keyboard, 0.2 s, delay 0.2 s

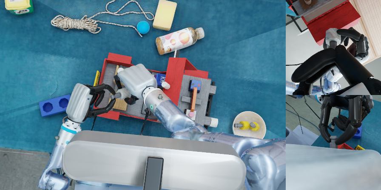R -58 886 155, -61 68 -41, -48 9 87, 29, tips -32 98 112, -51 120 134, -53 87 95, -55 85 65, -70 83 53. L -83 864 145, 100 7 5, -1 -48 88, 13, tips 19 102 110, 43 109 134, 38 76 82, 48 74 63, 62 70 51. Camera 1112, 0 99 17, 100 0 0

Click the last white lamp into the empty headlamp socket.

R> x29 L> f1 z17
